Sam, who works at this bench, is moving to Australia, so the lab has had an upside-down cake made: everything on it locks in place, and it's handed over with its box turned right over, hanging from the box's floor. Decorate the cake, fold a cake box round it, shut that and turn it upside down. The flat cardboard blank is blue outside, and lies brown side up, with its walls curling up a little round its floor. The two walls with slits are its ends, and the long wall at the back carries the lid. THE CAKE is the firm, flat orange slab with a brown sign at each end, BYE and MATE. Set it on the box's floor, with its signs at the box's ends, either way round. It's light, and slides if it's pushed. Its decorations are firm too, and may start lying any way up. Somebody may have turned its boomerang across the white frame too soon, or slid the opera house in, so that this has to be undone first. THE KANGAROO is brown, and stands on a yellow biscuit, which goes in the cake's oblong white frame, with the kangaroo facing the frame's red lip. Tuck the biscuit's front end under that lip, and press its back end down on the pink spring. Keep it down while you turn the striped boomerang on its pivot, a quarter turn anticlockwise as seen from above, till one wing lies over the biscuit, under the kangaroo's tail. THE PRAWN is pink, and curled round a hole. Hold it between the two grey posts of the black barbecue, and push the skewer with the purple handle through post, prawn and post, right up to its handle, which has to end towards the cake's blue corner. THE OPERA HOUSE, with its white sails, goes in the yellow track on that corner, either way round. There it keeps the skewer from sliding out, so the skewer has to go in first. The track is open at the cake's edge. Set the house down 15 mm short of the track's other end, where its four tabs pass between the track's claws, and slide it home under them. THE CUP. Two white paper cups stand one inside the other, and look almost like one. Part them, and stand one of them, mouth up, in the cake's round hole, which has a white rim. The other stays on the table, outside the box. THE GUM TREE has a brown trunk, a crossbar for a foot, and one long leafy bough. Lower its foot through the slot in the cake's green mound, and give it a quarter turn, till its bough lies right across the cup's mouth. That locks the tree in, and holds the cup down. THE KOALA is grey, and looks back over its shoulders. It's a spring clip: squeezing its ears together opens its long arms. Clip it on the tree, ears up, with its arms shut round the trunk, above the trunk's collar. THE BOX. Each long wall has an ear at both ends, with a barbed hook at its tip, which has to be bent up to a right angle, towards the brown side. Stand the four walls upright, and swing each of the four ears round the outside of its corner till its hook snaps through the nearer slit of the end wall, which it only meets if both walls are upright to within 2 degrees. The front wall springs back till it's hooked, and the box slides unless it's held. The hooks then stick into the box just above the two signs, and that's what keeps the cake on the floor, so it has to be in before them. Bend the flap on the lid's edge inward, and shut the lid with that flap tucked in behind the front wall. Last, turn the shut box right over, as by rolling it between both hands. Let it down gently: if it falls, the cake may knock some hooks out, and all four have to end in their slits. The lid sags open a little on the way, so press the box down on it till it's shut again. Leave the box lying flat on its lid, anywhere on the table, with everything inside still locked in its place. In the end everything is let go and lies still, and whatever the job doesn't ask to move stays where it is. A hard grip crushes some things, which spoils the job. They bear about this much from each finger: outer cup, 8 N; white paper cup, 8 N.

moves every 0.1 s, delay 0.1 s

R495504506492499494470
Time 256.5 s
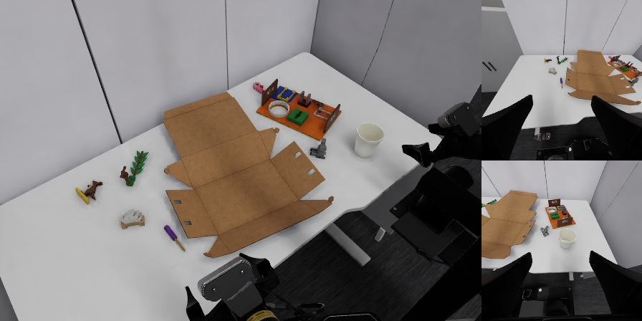C550 R607668415450553568579497561100 L489656323452546575584497555100

R490508511484498487470
R484510517479498482483
R482510521478498481500
R478512526478496481500
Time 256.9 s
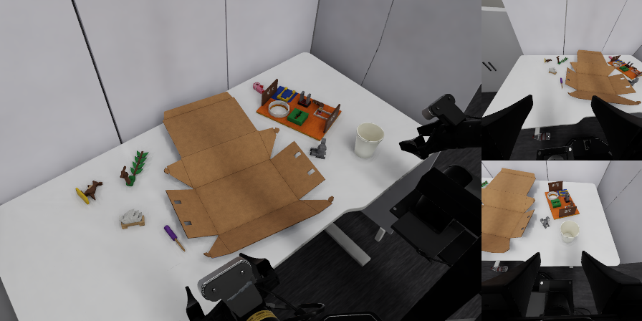C550 R604671418457571556578497563070 L489656323452546575584497555100

R474514530478495482500
R467517536479494483500
R463519540481494485500
R460520544484494488500
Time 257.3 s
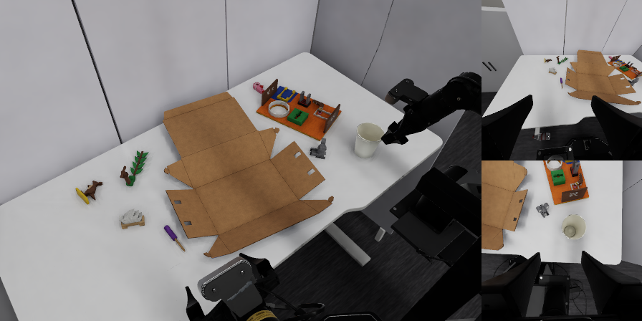C550 R595676428473591533574497567070 L489656323452546575584497555100

R458521545487493490500
R457522545490493493500
R457523545493493495500
R457522545496493498500
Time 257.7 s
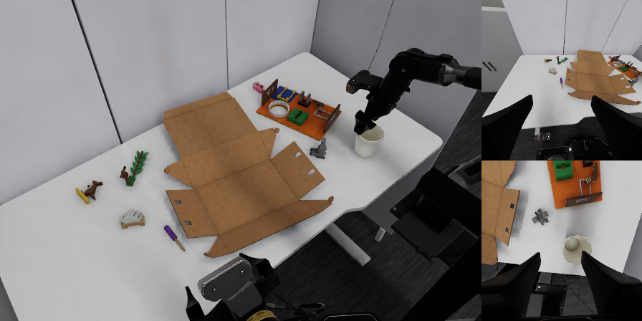C550 R581684445484598515568500573070 L489656323452546575584497555100

R456522546497493499500
R456522546499493501500
R456522546500494502500
R456522545502494503500
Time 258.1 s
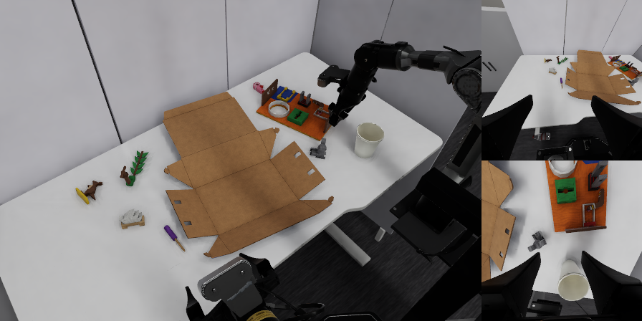C550 R569690458484598512564501577070 L489656323452546575584497555100

R456522545503494503500
R456522545504493504500
R456522546505493504500
R470515530503495503500
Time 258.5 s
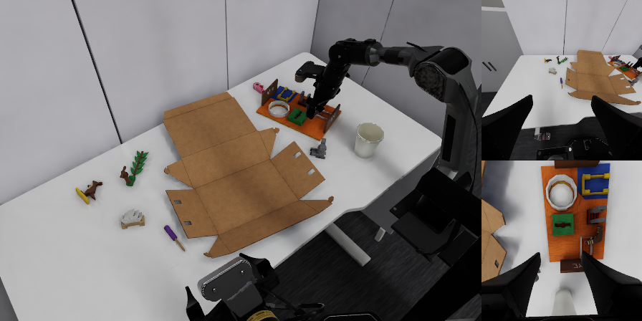C550 R555698474480597514559500581070 L489656323452546575584497555100

R484508515502497502500
R494503503
R497501501
R497501500
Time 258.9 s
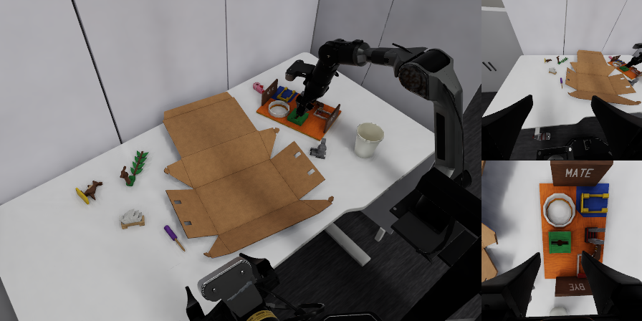C550 R550701479478596515557500582070 L489656323452546575584497555100

R497501500
R498501500
R498501500
hold
hold
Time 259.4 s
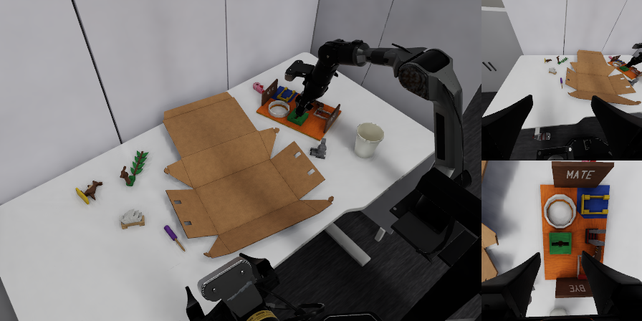C550 R549701479478596515556500583070 L489656323452546575584497555100

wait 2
R497510502
R495517503
R495518503
R495517502
R496515502
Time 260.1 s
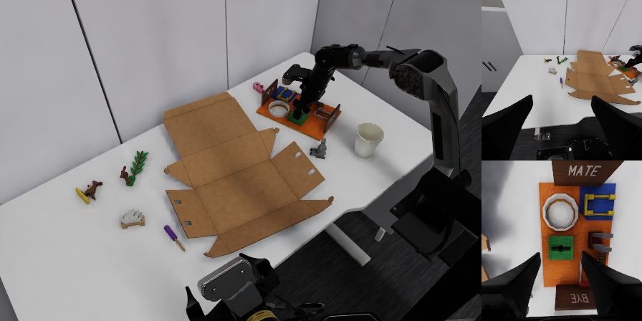C550 R548706480478596515556500583070 L489656323452546575584497555100

R497513502
R498510501
R499508501
R499508501
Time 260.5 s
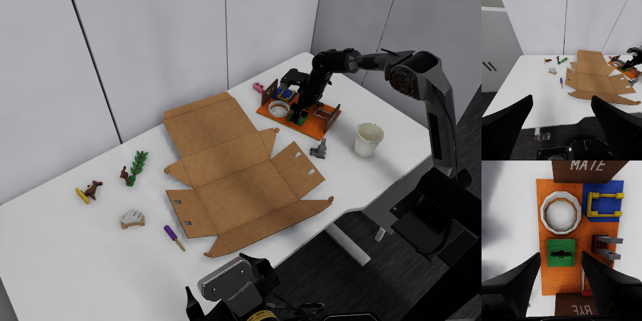C550 R547710481478596516556500583070 L489656323452546575584497555100

R499509501
R499509501
R498508500
R499505500
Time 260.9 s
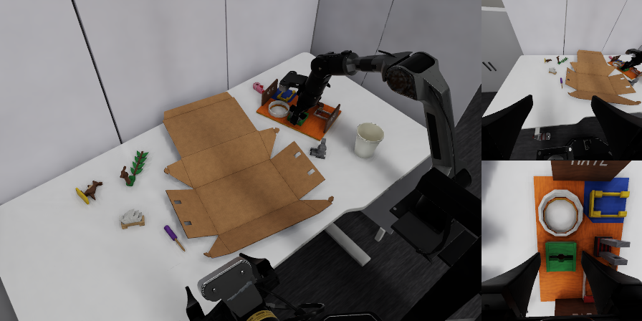C550 R546713481478596515556500583070 L489656323452546575584497555100

R500503500
R500501500
hold
hold
R501500500499501500460
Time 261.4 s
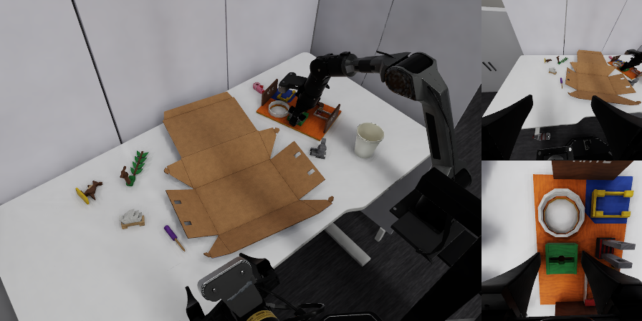C550 R546713481478596516556500583070 L489656323452546575584497555100

R501500500499500500460
R501500500499500500460
R501500499499500500460
R501500499499500500460
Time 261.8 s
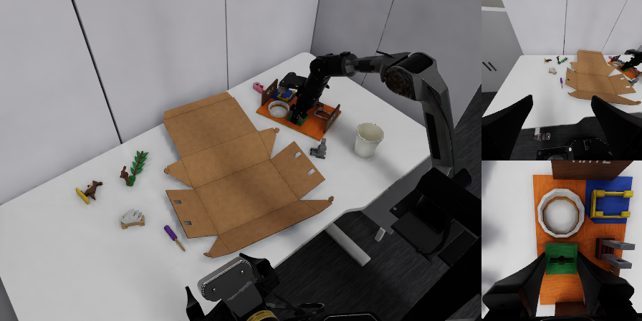C550 R546713481477596515556500583050 L489656323452546575584497555100

R501500499499500500460
hold
hold
hold
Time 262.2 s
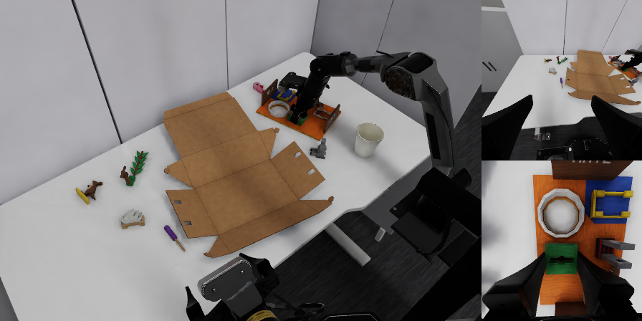C550 R546713481477596515556500583050 L489656323452546575584497555100

hold
R500486497 L495507512490503498500
R499471495500498499490 L490514524480507497500
R494458485501493500490 L486519535476513495500
R488447477502489501490 L485516540478518494500
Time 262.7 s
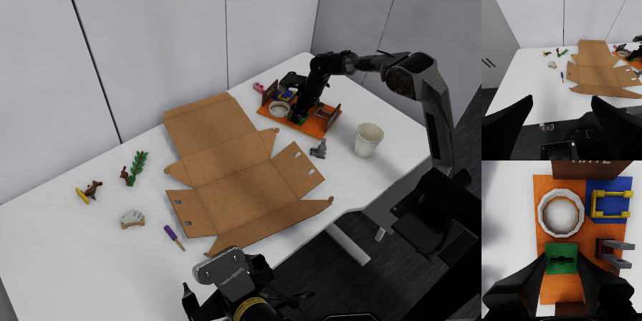C550 R546711479479597512555502583050 L487661327457559569586503551100

R478449465504483502490 L488515540483520494500
R481462475505487503490 L489509532491517496500
R480470467504485503490 L488510535494520495500
R480478461503483502490 L486512543497525494500
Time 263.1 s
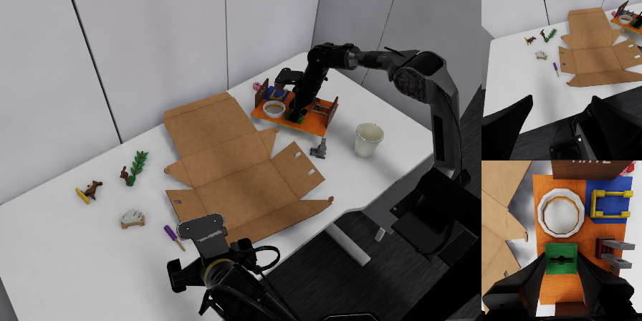C550 R540699468477597508541502591050 L483667339476576561595505531100

R479482454503481502490 L484516550497529494500
R473484447503479503490 L480518554502531498500
R472487444503479503490 L477520557506531500500
R470488444504479503490 L484512540506521501500
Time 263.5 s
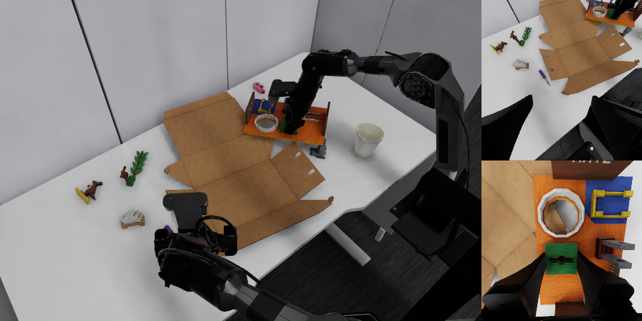C550 R535698452477597502522503597050 L478674353500579561600499501100

R469488444504479504490 L490503522505511502500
R469487444504479505490 L496497509503502501500
R469487444504479505490 L498497505
R470488447503480505490 L498497504
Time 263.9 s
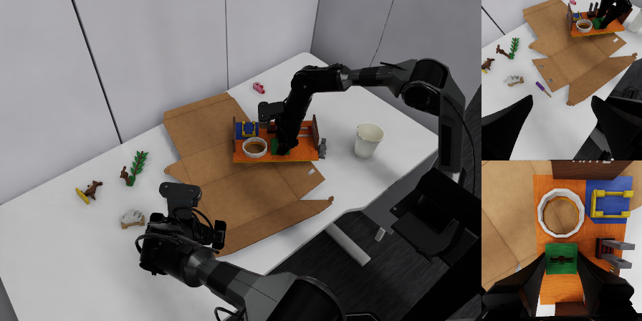C550 R526698432477597496498504600050 L476677359509578562599500486100

R471489449503480505490 L498497504
R469493447503479506490 L498498503
R468499444502477505490 L499499502
R471511450502479504490
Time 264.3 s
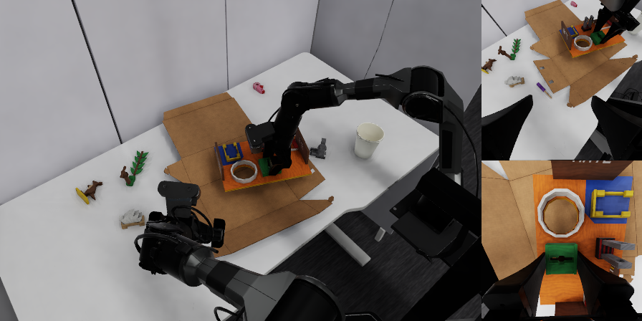C550 R518697414477597491475503597050 L475677360509577563599500487100

R474519460502481504490
R481523478502488505490
R486524492502494505490
R489513501502499505490
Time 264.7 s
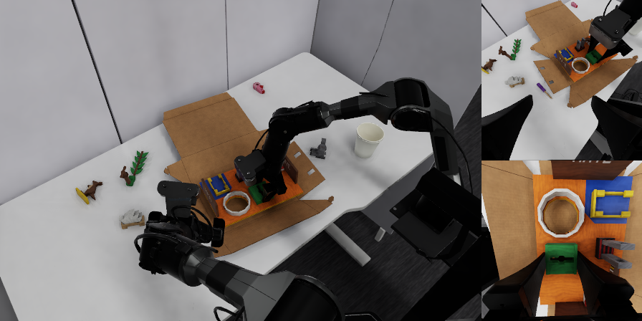C550 R513706400480597486456504590050 L475677360508577564599500487100

R492504503502500505490
R493496503502500505490
R493493502502500505490
R493493502502500504490
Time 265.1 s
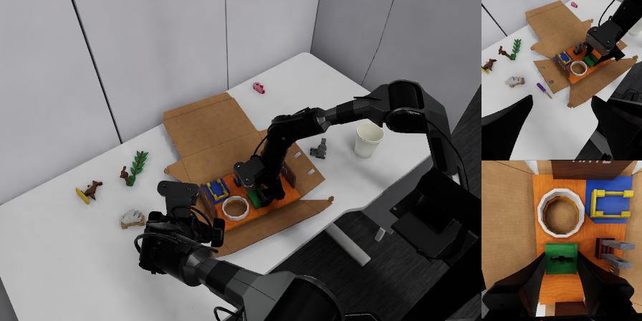C550 R512710400479597486456503590050 L475677360508577564599500487100

R493492502502500504490
R494493503501500504490
R495493503501500503490
R497494502
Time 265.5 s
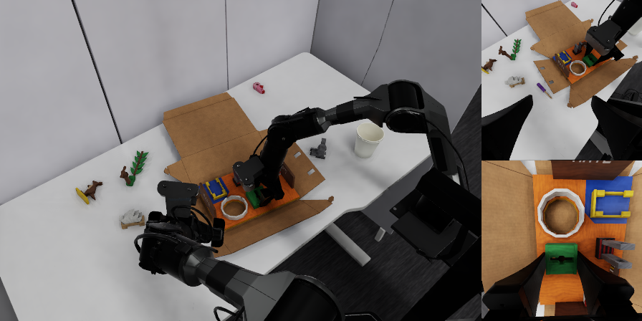C550 R511710400477597487456502590050 L475677360508577564599500487100

R498495501
R499497500
hold
hold
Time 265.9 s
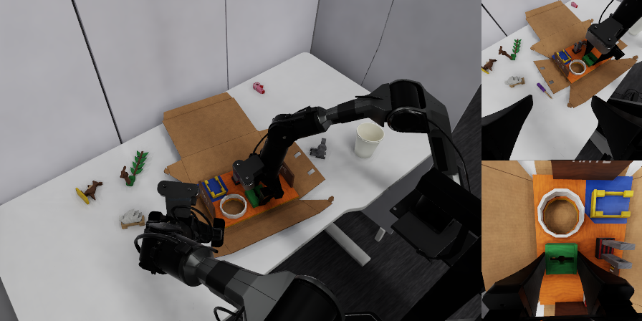C550 R511708400476596487456501590050 L475677360508577564599500487100

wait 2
R499503501
R500506501
R500508501
R500511501
R502514501501499499490
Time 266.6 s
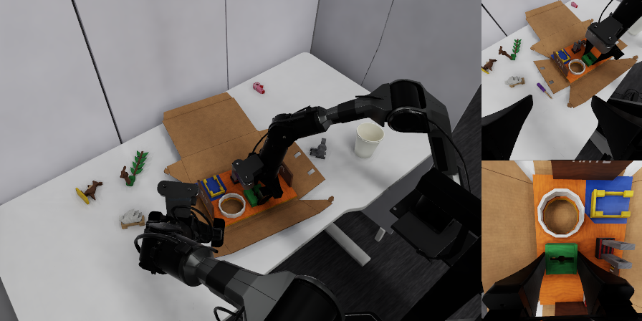C550 R510708400474596488456500590050 L475677360508577564599500487100

R503517500
R505517500
R505514500
R505512500
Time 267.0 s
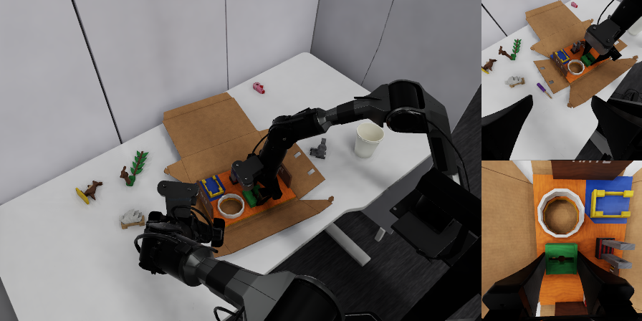C550 R509710401473596488455499589050 L475677360508577564599500487100

R504510499
R504510499
R504510499
R504509500
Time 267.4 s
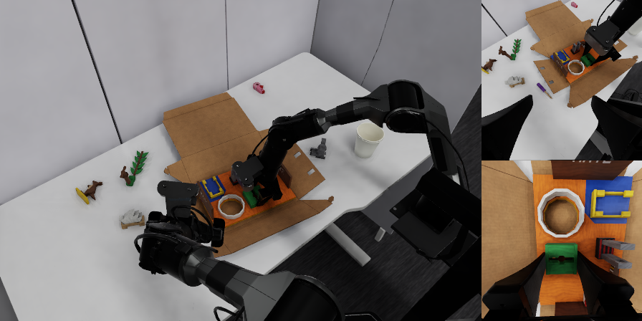C550 R510711401474596488455499589050 L475677360508577564599500487100

R503506500
R501502500
hold
hold
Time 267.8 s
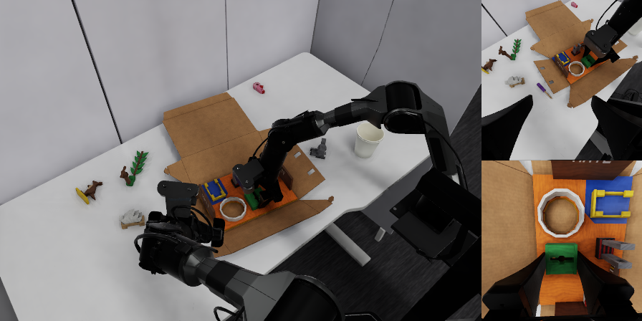C550 R511712401476596488455500589050 L475677360508577564599500487100

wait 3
R500499500500500500520
R500499500500500500520
R500500500500500500517
hold
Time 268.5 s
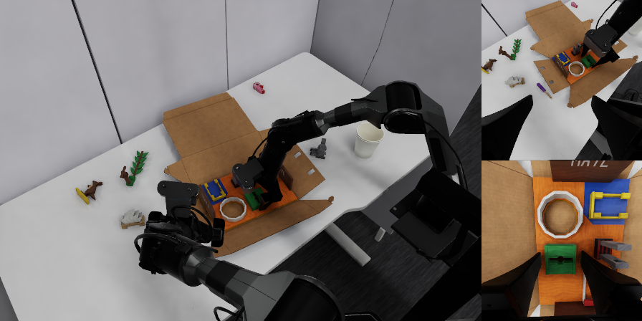C550 R510712401475596488455499589068 L475677360508577564599500487100

R502501500
R502501500
R502501500
R502501499
R502501499
R506487501
R509472503
R512461504
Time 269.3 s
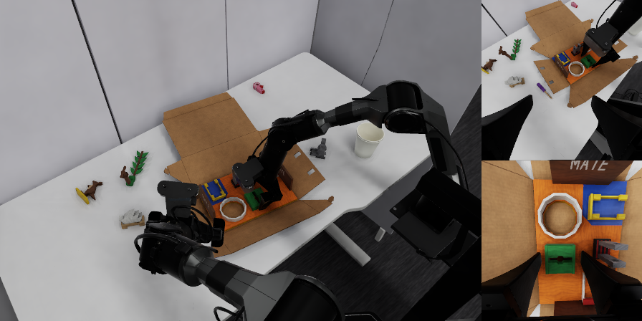C550 R510710401474596488455499589068 L475677360508577564599500487100

R514457507
R510470506
R506484505
R503495503
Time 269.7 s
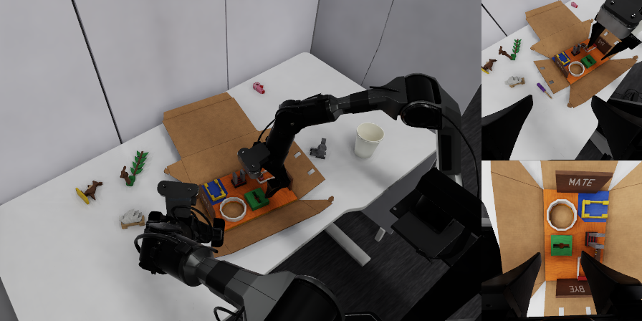C550 R513698402475596488454499589068 L475677360508577564599500487100

R502499503
R501499503
R501499503
R501499502
hold
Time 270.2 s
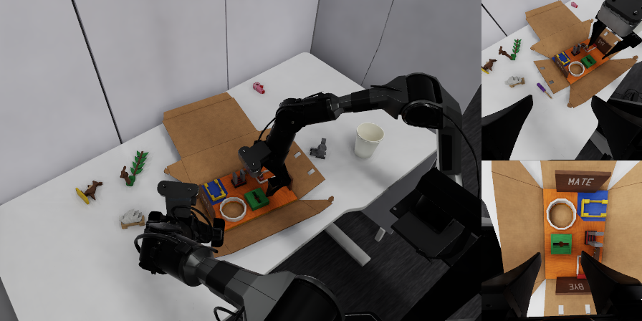C550 R514698402475596488454499589068 L475677360508577564599500487100

hold
hold
hold
R495502514499501501460
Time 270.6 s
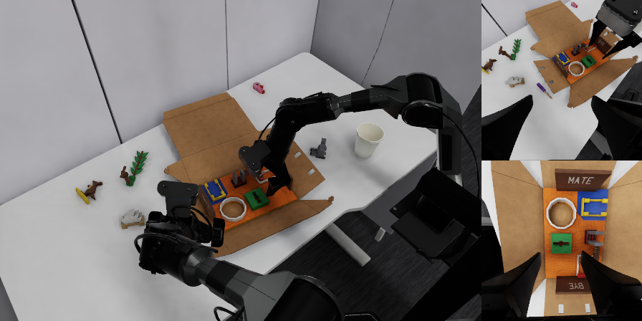C550 R514698402476596488454500589068 L475677360508577564599500487100

R491505528499501503460
R489508537498500503469
R491512529498499502488
R491512523497499502500
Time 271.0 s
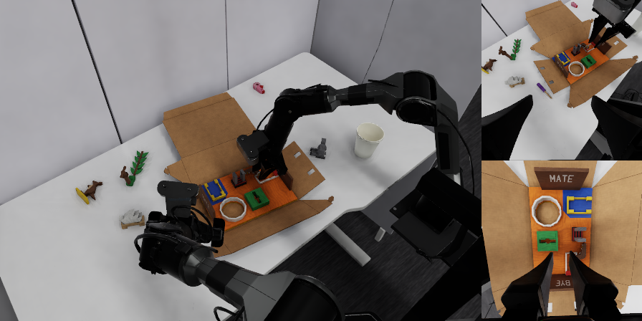C550 R512698412472595489456498590025 L475677360508577564599500487100

R492511518497499502500
R492510517498499502500
R493510514
R494509511498500501500
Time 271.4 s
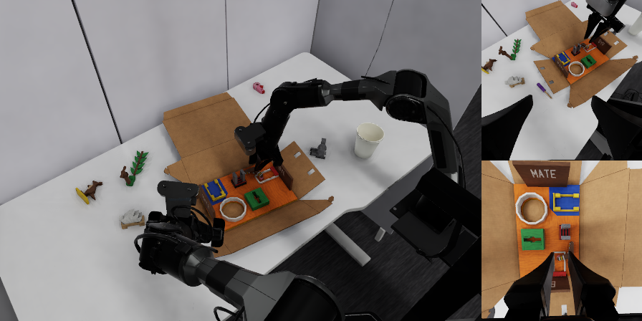C550 R509699419470595487456498590023 L475677360508577564599500487100

R495509508
R496509506
R497509505
R497509505498499500500
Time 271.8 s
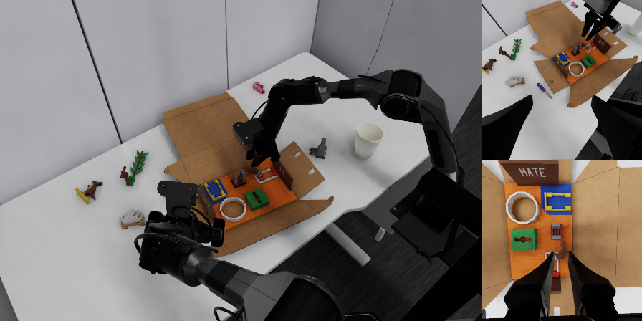C550 R508700423468594487457497590023 L475677360508577564599500487100

R497509505
R498508503
R499507500
R499507497
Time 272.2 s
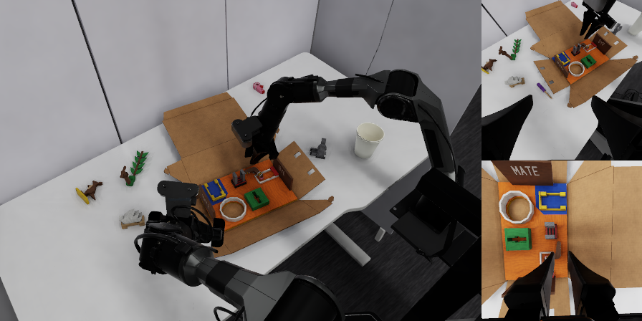C550 R507700426467594488457497590023 L475677360508577564599500487100

R499507496
R500507496
R500507496
R500506497
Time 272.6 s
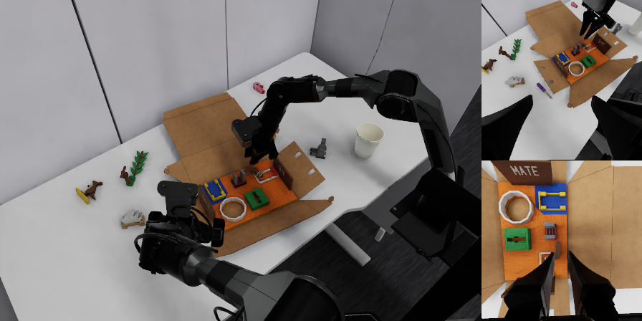C550 R507701426468594487456497590023 L475677360508577564599500487100

R500504498
R500502499
hold
hold
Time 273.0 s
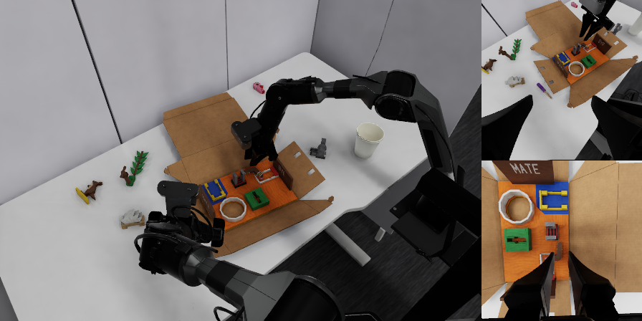C550 R507702425468594486456499590023 L475677360508577564599500487100

hold
R498507498
R496513497
R497512497
R496513497
R495512496
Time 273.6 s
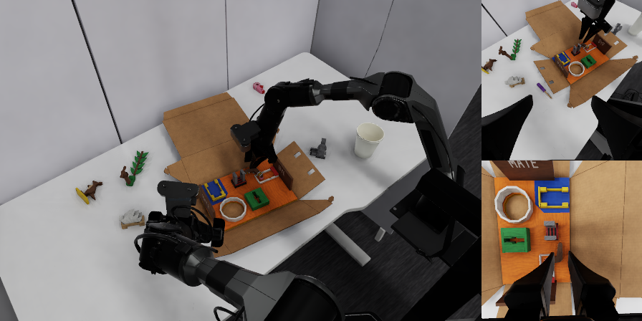C550 R507705425469594485456500590023 L475677360508577564599500487100

R495513496
R496510497
R496508497
R496508497
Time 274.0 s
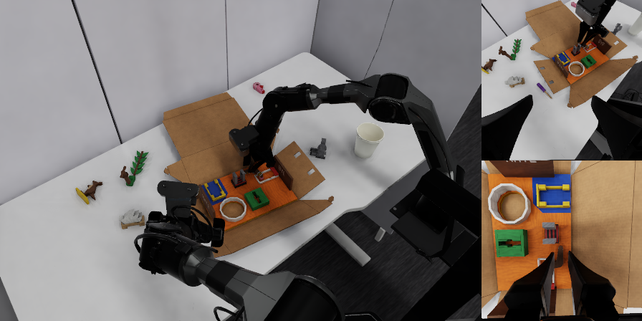C550 R506708424469594485456500590023 L475677360508577564599500487100

R496509497
R496510497
R496509497
R497506498500499501485
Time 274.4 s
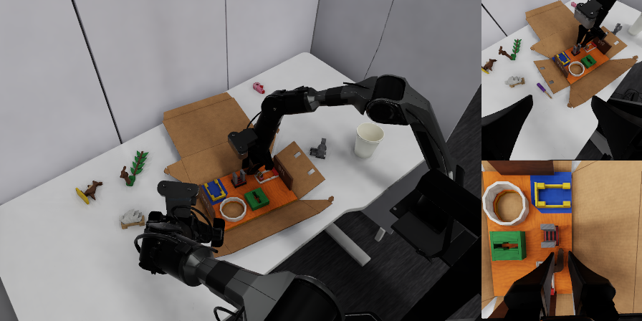C550 R505710424469594485456500590023 L475677360508577564599500487100

R498504498500499501485
R498502499500500501494
R498502499
R499502499
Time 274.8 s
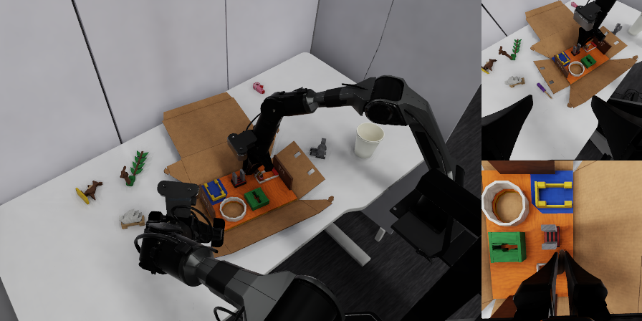C550 R505711423469594484456500590011 L475677360508577564599500487100

R499502499
R499502500
R499501500
hold
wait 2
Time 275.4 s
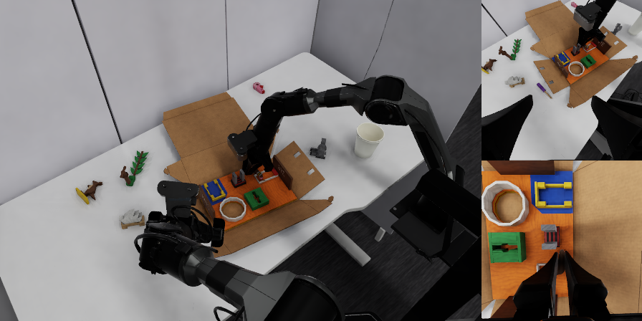C550 R505711423469594484456500590011 L475677360508577564599500487100

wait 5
R499502502500510500500
R498502504500519500500
R498501506500527500500
R499501506500530499500
R500501507500531499500
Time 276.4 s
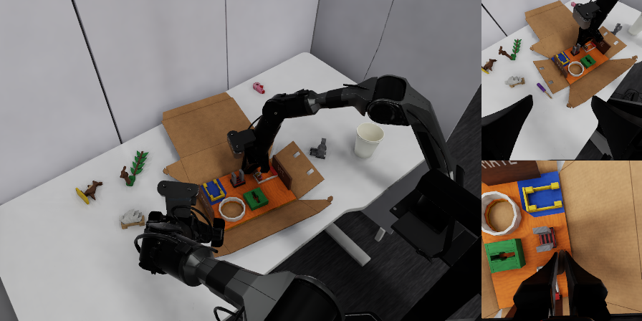C550 R504711424465593492478501598011 L475677360508577564599500487100

R501501507500531499500
R502502508500531499500
R503502508500531499500
R503502508501531499500
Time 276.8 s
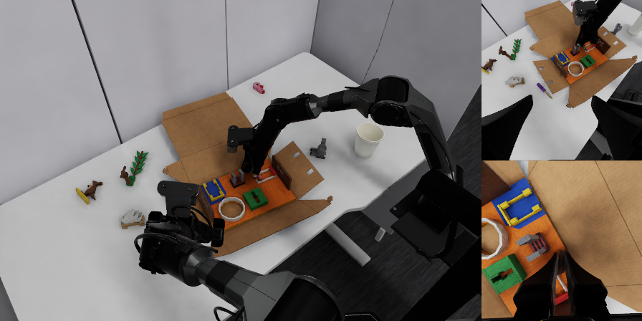C550 R503711426465594503512501599011 L475677360508577564599500487100

R504501508501531499500
R505501508501531499500
R506501508501531499500
R507501508500531499500
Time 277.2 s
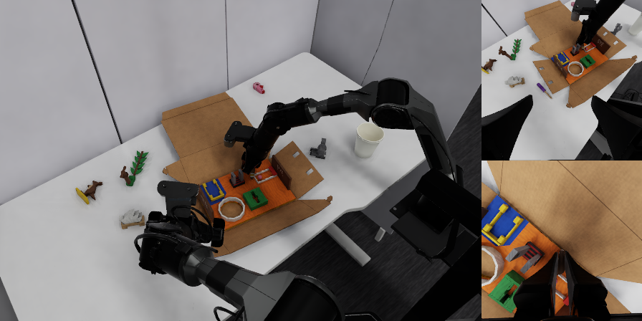C550 R504711428467594514541501591011 L475677360508577564599500487100

R507501508500531499500
R508501508500531498500
R509501508500532498500
R508501507501522498509
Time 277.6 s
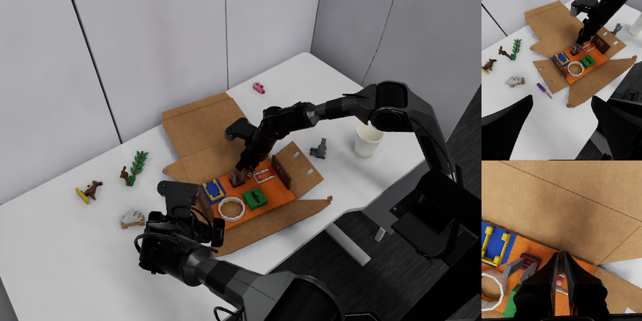C550 R505711430473593523568502573011 L475677360508577564599500487100

R506501505501513498509
R505501504502505497506
R503497504502502498500
R502496505502501498500
